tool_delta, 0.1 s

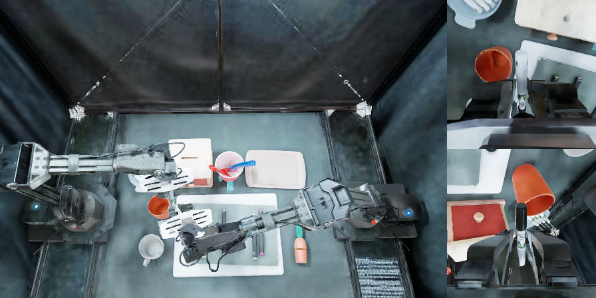R -149 907 223, -44 73 53, -89 -29 -34, 13. L -161 895 263, -1 100 1, 97 0 24, 12. Camera 1061, 0 91 42, 100 0 0

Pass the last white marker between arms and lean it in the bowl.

R502501501500500500487 L500500500500500500488
